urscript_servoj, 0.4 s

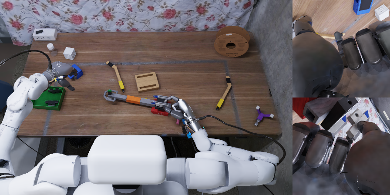R joints -42 -68 -72 -96 11 40 -44, 444 -124 116, 26 93 -26, -96 27 2, 8, tips -48 -155 230, -47 -171 230, -23 -145 131, -4 -146 130, 13 -153 123. L joints 70 61 -20 -121 27 -7 -44, 495 328 225, 1 -1 -100, 100 2 1, 55, tips -66 141 220, -66 206 219, -29 158 121, -10 158 117, 5 162 110. Camera -166 -42 1252, 50 1 -87, 1 -100 0
servoj([-0.7354, -1.1819, -1.2576, -1.6793, 0.1938, 0.7016, -0.7608]) # right
rq_move(232) # right
set_thumb([-0.048, -0.155, 0.230]) # right
set_index([-0.047, -0.171, 0.230]) # right
set_middle([-0.023, -0.145, 0.131]) # right
set_ring([-0.004, -0.146, 0.130]) # right
set_little([0.013, -0.153, 0.123]) # right
servoj([1.2202, 1.0708, -0.3485, -2.1082, 0.4704, -0.1158, -0.7675]) # left
rq_move(107) # left
set_thumb([-0.066, 0.141, 0.220]) # left
set_index([-0.066, 0.206, 0.219]) # left
set_middle([-0.029, 0.158, 0.121]) # left
set_ring([-0.010, 0.158, 0.117]) # left
set_little([0.005, 0.162, 0.110]) # left

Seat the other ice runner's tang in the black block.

servoj([-0.7376, -1.1435, -1.2575, -1.6189, 0.1771, 0.7244, -0.7714]) # right
rq_move(255) # right
rq_move(99) # left
set_index([-0.066, 0.205, 0.219]) # left
